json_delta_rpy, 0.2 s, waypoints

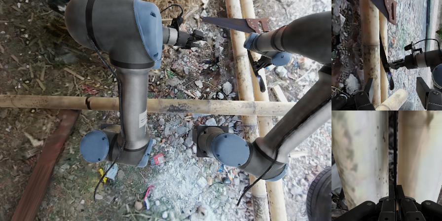R 460 -616 163, -26 -4 -97, 13 -99 0, 5. L 534 -198 367, 11 -90 -43, 5 -42 90, 60. Camera 97 -22 1128, 8 2 -100, 2 -100 -2

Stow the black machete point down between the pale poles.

{"right": {"position": {"x": -0.9, "y": 0.9, "z": -22.5}, "rotation": {"roll": -0.6, "pitch": 2.6, "yaw": -0.1}, "grip": 0.00}, "left": {"position": {"x": 0.2, "y": 0.1, "z": -0.3}, "rotation": {"roll": 0.1, "pitch": -0.1, "yaw": -0.1}, "grip": 0.69}}
